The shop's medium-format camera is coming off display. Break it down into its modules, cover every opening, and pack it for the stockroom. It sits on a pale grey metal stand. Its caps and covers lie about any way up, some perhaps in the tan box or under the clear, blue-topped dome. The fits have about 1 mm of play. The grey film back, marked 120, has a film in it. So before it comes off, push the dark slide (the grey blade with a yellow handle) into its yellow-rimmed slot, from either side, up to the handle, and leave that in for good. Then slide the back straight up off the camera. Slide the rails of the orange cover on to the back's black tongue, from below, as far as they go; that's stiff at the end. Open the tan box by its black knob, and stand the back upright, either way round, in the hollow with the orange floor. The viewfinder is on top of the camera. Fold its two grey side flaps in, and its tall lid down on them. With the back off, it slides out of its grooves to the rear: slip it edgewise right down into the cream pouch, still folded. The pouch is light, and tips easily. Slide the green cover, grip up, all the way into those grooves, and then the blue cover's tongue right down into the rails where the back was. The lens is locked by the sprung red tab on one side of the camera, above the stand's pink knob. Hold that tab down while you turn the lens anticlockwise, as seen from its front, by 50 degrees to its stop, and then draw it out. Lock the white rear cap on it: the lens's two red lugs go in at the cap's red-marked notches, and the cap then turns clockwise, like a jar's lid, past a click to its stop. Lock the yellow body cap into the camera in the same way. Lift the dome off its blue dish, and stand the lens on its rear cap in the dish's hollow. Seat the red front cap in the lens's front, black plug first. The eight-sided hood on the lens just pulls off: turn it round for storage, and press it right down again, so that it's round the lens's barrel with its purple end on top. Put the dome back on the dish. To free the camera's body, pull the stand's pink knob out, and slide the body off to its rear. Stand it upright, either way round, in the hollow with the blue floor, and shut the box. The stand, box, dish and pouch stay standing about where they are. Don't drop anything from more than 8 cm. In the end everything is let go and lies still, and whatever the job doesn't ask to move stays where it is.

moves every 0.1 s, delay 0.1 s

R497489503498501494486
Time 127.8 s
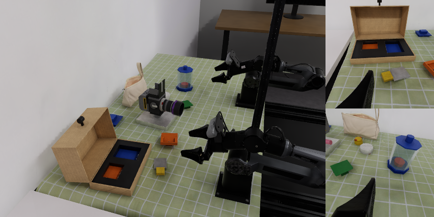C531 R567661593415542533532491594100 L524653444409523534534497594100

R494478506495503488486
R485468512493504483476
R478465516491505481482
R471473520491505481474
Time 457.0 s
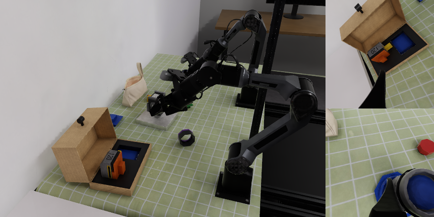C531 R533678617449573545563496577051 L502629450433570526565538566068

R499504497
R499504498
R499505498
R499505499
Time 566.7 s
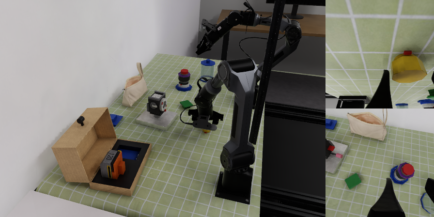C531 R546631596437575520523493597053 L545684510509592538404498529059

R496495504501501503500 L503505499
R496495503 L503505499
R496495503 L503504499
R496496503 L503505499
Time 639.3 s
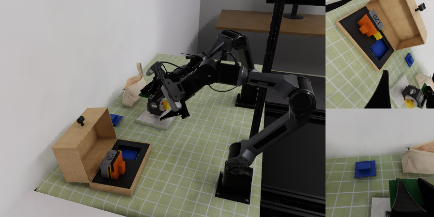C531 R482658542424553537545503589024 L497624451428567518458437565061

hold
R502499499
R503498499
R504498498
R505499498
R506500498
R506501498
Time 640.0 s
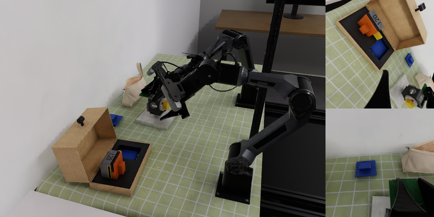C531 R483658542424553537545503589024 L497624451428567518458437565061

R507501498
R507500498
R508501497
R509501496
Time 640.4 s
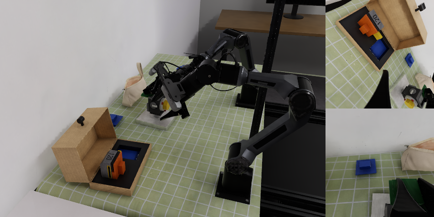C531 R485657541424553537546503589024 L497624451428567518458437565061

R508501496
R508501497
R508501497
R507501497
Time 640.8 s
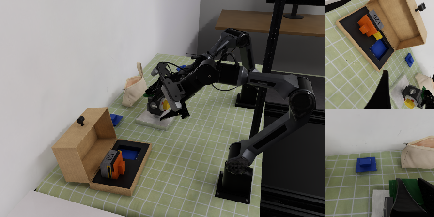C531 R487657540424554537546504589024 L497624451428567518458437565061

R507501497
R508501497
R507501497
R507501497
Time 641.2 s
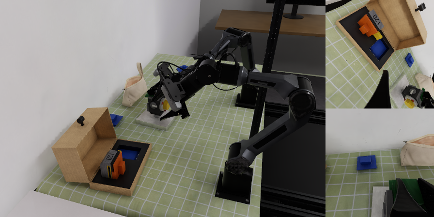C531 R489657539424554537546504589024 L497624451428567518458437565061

R508501497
R507501497
R507501497
R508501497
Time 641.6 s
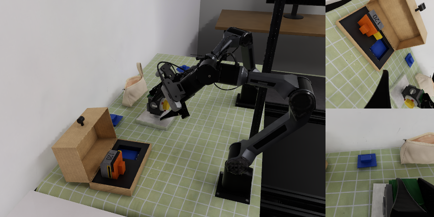C531 R492657538424553537546504589024 L497624451428567518458437565061

R507501497
R506501498
R505501498
R506501498
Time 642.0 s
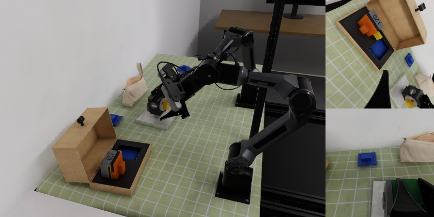C531 R493657537424553537546504589024 L497624451428567518458437565061

R506501498
R505501498
R504501498
R503501498
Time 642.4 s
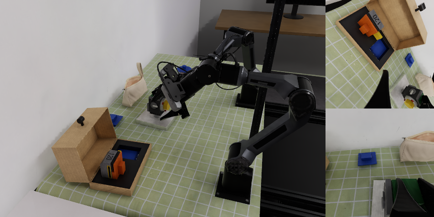C531 R494657537424553537546504589024 L497624451428567518458437565061

R503501498
R504501498
R504501498
R503502498
R503501498
R503501498
R503501498
R503501498
R504502498
R503501498
R500500500
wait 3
R500500500500500500514 L488495503496502503500
R500500500500500500512 L477489506492504506500
R508495497500500500510 L466490512488506507500
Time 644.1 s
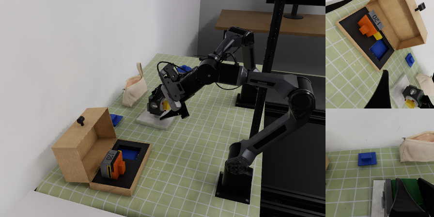C531 R494657537424553537546504589030 L496624451428567517459439567061

R514491495 L460493517487507508500
R518489494 L459497520487507507500
R515485504497503499500 L461501524487507506500
R511483515495505498500 L463501527488508507500
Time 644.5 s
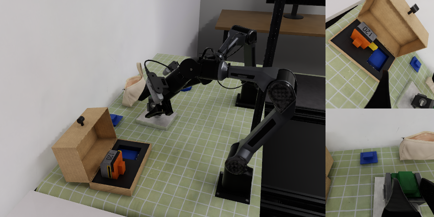C531 R499654534423553536546505589035 L485625457427567512467449580061

R509481523494507498500 L464503529488509507500
R505487521496505498500 L474500521492506505500
R502488528495507498500 L476502523493507505500
R501487535493508498500 L476504527493508505500
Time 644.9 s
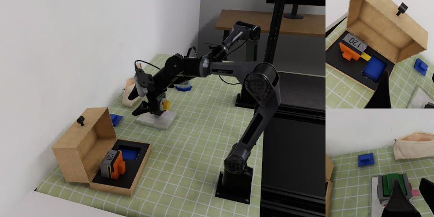C531 R503648537426556537550510586035 L476628465426566510475459588061

R501483542491509498500 L473508533492509506500
R500487534493507498500 L478504526494507505500
R501488532493506498500 L480505527495507505500
R503488533491506498500 L480507530494508505500
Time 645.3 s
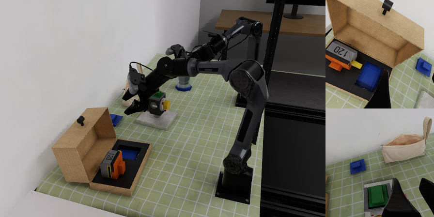C531 R505643549431561539559517579035 L469633474425565510485468594061

R505484538489507499500 L479511535493510505500
R503488530492505500500 L484507527495508504500
R506489529492504500500 L485508528496508504500
R509489531491505500500 L485510531496508504500
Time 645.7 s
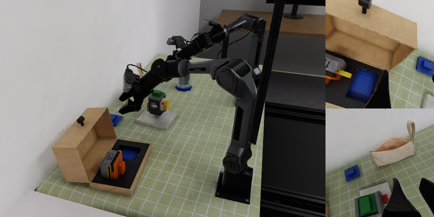C531 R508638559435565539566524571035 L464639483424564511494476597061

R511486537488506500500 L484513537495509505500
R508489529491504500500 L488509529496507504500
R510490527491504501500 L489510529497508504500
R514491528490504502500 L489512531496508504500
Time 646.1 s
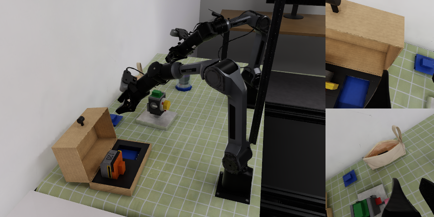C531 R513634568438570536571531563035 L460646492424563513503483599061

R518489534488506502500 L488516537496509504500
R512491526491504502500 L491511529497507504500
R515492524491504503500 L492512529498507503500
R519493525490504504500 L492514530498508503500
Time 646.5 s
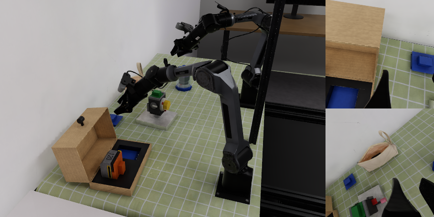C531 R519631576440573532575538554035 L458652501424563516512489599061

R524492530488505505500 L491518535497509503500
R517493522491504504500 L493513528498507503500
R519496519491504505500 L494514528498507503500
R524498520491505506500 L494516530499507503500
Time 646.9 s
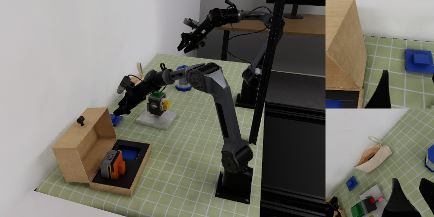C531 R528629584439575527577547543035 L456661511425563519521495598061

R528499522490506506500 L493519532498507503500
R520498517492504506500 L495515527499506502500
R516500512493503506500 L494512522500505502500
R513502510494503506500 L493509519501504502500
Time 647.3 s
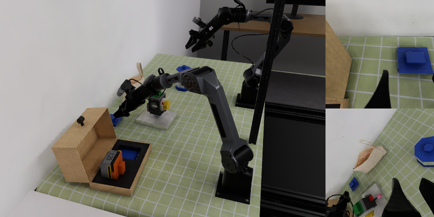C531 R537630588438575522578554532035 L455669519425563522528499596061

R512502509495504506500 L493508517501503502500
R509501508496503505500 L494506515501502502500
R507500507497503505500 L495504513
R505499507498502504500 L496501512502502502500
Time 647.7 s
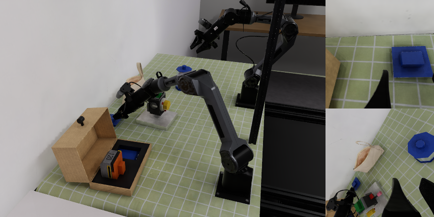C531 R542631590437575520577558526035 L454674523426563523530501595061

R503499507498502504500 L496500510
R502498507499502504500 L496499510
R502499507499502504500 L496499510
R502498507499502504500 L496500510501501501500
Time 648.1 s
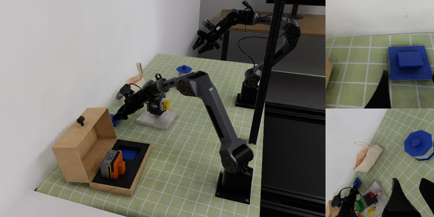C531 R545632590436575518577561522035 L453676525426562524531501595061

R500498507500502504500 L497498508
R498497506501501504500 L498495505
R496496506501501503500 L499494503
R495496506501501503500 L498494502
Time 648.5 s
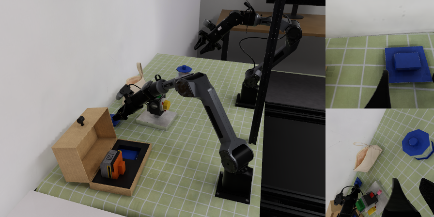C531 R547633590435574518576562520035 L453678527426562525532501595061

R495496505501501503500 L498493502
R495496505502501503500 L499494502
R495496506502501503500 L499494502
R495496506501501503500 L499494502
R495496506501501503500 L499494502
R495496505502500503500 L499494502
